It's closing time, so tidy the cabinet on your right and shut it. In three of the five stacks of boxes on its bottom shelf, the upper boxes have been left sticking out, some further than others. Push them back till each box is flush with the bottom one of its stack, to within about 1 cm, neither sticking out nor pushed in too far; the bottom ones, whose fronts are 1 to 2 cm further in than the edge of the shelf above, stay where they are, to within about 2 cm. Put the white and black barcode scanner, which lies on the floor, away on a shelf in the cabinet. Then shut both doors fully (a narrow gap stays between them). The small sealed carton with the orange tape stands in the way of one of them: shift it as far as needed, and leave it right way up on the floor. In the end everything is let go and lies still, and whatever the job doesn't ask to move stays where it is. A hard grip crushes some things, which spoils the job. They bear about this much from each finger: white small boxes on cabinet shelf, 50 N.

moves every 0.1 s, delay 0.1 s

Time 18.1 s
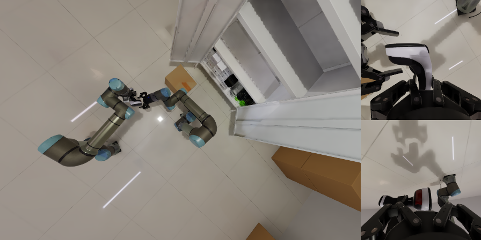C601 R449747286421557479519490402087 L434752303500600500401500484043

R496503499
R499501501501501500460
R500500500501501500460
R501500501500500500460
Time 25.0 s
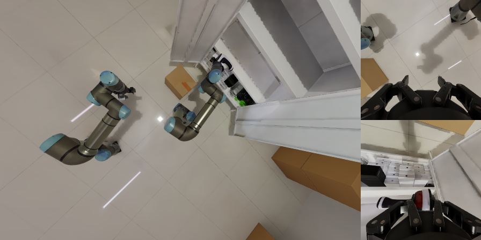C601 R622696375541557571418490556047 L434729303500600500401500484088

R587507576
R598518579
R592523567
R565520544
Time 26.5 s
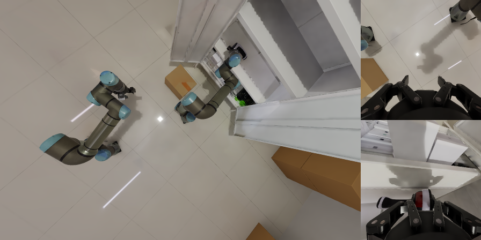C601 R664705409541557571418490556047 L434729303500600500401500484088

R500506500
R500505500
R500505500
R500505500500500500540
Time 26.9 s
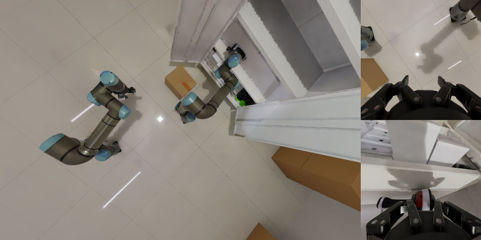C601 R664706409541557571418490556047 L434729303500600500401500484088

R500504500500500500540
R500501500500500500540
R500500500500500500534
R500499500500500500522
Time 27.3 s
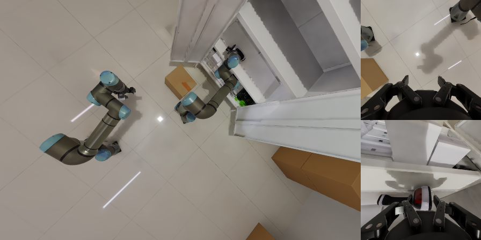C601 R664707409542557571418490556072 L434729303500600500401500484088

R500498500500500500509
R500493500
R500489500
R500490500
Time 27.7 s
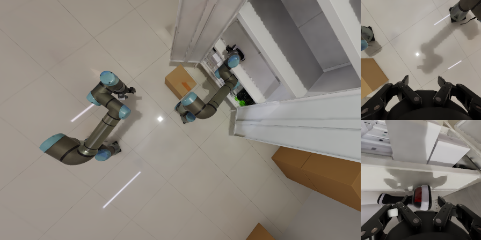C601 R664706409542557571418490556087 L434729303500600500401500484088

R500495499
hold
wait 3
R497498493
R490492475501501498500
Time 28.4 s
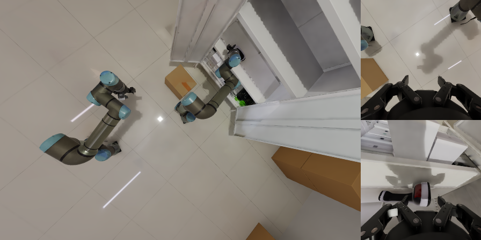C601 R664704409542557571418490556087 L434729303500600500401500484088

R480484451502503495500
R471481430504505493500
R463484418504506492500
R459493414504506491500
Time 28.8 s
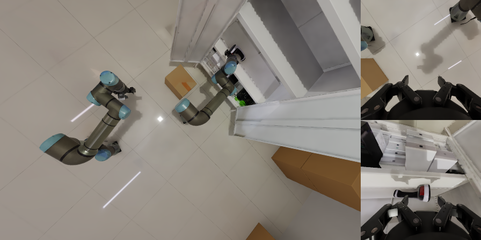C601 R656699390547552571419493559087 L434729303500600500401500484088

R458502419504506491500
R462510431504506492500
R469512447503505493500
R480510467501503496500
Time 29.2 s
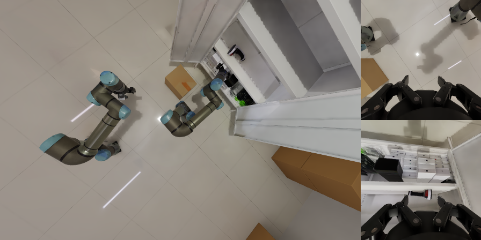C601 R641700362558543570424498564087 L434729303500600500401500484088

R492505485
R499501497
hold
hold
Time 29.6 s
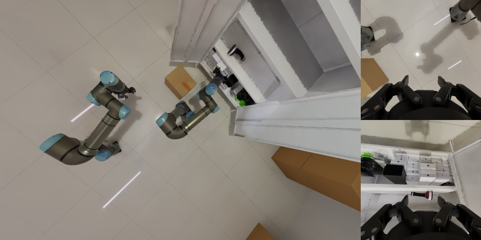C601 R638702356560541569425500566087 L434729303500600500401500484088

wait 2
R500504504500500501500
R501515516498501506500
R499531533495503511500
R495547549491504515500
R485558558488505515500
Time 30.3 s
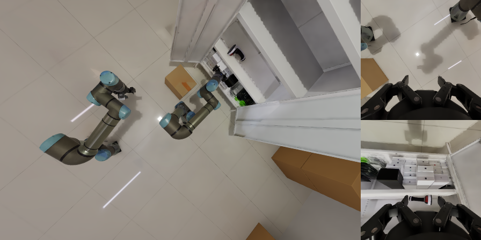C601 R638709364557549566426496567087 L434729303500600500401500484088

R476562560486505513500
R468560556487505508500
R467551546489503504500
R475534530493502502500
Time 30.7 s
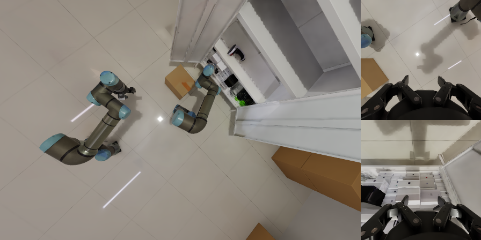C601 R629730385553566553431497572087 L434729303500600500401500484088

R488515513496501501500
R497504503
hold
hold
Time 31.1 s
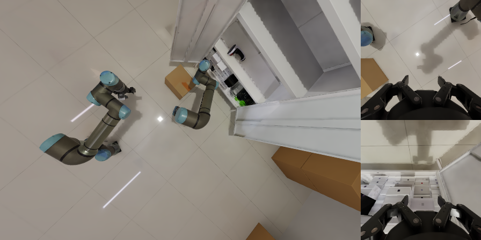C601 R624736390553570549432500573087 L434729303500600500401500484088

hold
hold
R502500501500500500460
R504500503500500500460
R508500507500500500460
